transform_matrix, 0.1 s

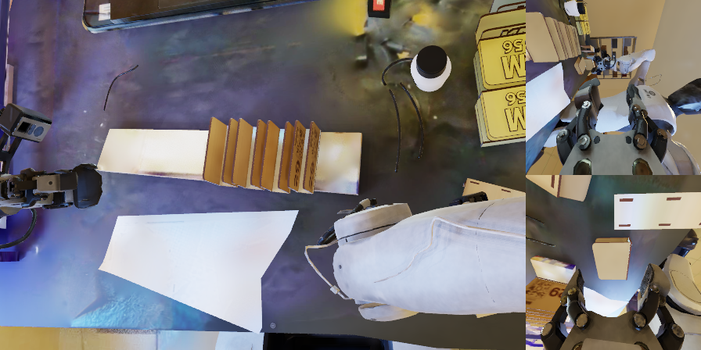R 229 -192 66, 3 -8 -100, -97 -26 -1, 103. L 327 207 238, 10 -100 0, -1 0 100, 44. Camera 235 -201 859, 14 25 -96, -1 -97 -26
right matrix: 0.254 -0.967 0.027 0.229 -0.964 -0.256 -0.078 -0.192 0.082 -0.006 -0.997 0.066; gripper: 0.103
left matrix: 0.995 -0.006 0.098 0.327 0.098 -0.002 -0.995 0.207 0.006 1.000 -0.002 0.238; gripper: 0.044

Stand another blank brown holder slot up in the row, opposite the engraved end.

right matrix: 0.252 -0.967 0.022 0.228 -0.964 -0.253 -0.080 -0.193 0.083 -0.001 -0.997 0.062; gripper: 0.104
left matrix: 0.995 -0.004 0.099 0.327 0.099 -0.002 -0.995 0.207 0.005 1.000 -0.002 0.238; gripper: 0.045
